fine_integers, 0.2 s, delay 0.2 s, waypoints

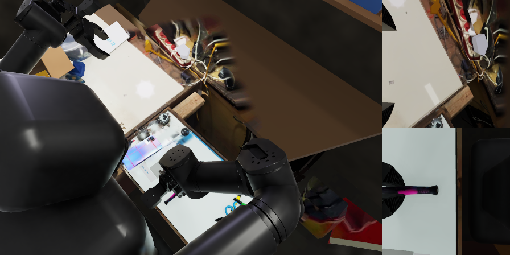R 235 -5 18, 0 -1 -100, -1 100 -1, 9. L 368 545 230, 48 -26 -84, -49 -87 0, 94. Camera 96 -232 970, 33 36 -87, 74 -67 0
23526,-461,1764,173,-31412,138,942,36763,54495,23001,27899,-7260,8328,9440

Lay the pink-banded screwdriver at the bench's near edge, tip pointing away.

23526,-461,1564,59,-31437,170,0,36763,54495,23001,27899,-7260,8328,9440
